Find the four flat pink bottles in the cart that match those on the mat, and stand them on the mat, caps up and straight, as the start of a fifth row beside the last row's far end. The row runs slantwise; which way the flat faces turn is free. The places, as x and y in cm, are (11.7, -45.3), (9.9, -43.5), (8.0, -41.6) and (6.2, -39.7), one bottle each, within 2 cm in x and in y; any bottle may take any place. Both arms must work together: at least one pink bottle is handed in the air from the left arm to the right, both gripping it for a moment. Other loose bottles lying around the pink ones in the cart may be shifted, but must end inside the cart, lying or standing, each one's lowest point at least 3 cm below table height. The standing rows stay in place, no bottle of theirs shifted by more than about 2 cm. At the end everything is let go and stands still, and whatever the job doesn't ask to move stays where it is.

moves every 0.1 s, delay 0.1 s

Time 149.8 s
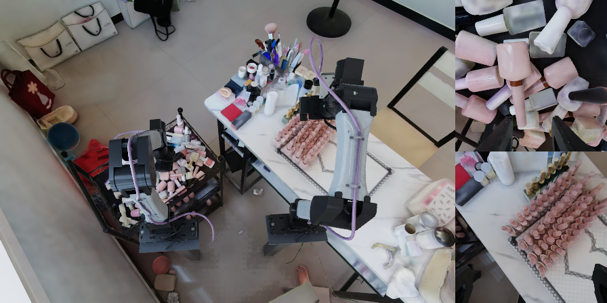C563 R566664368497585553600500506090 L436745354500600503507497600029

L501507491495495498500
L500504491496496498500
L500503491496497498500
L500503490496498499500
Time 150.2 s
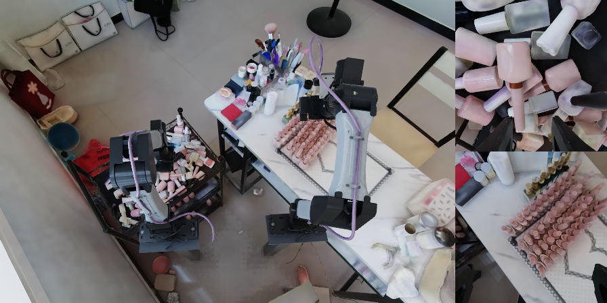C563 R566664368497585553600500506090 L436747355501600502503498600029

L501503490495498499500
L501503490495498499500
L501502490495498499500
L501502490495498499500
L501502490495498499500
L501502490495499499500
L501502490495499499500
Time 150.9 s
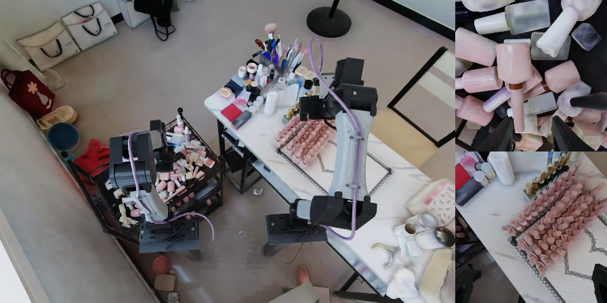C563 R566664368497585553600500506090 L436747355501600503502497600029

L501502490495499499500
L501502490495499499500
L501502490495499499500
L501502490495499499500
L501502490495499499500
L501502491496499499500
L500501494
L500500497
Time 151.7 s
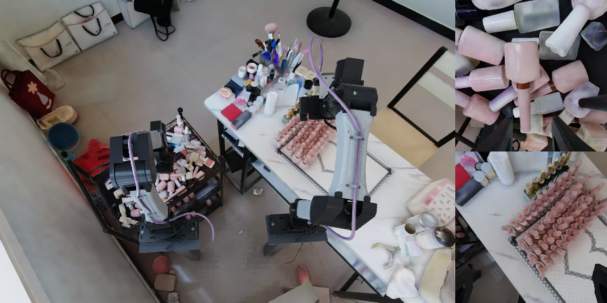C563 R566664368497585553600500506090 L436747353501600499502501600029

L499500498
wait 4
L501503498
L502505498
L502508497500499500500
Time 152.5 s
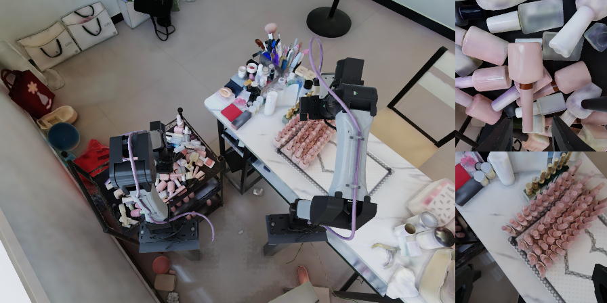C563 R566664368497585553600500506090 L436747352501600499501501600029

L503510497
L503508500
L503508502502499501500
L503508503
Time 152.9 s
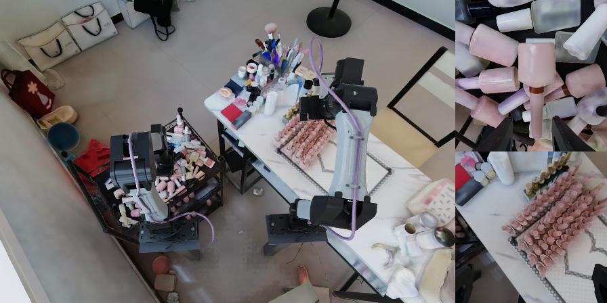C563 R566664368497585553600500506090 L436750350502600496500504600029

L503508502
L503508502
L503508504
L502508505
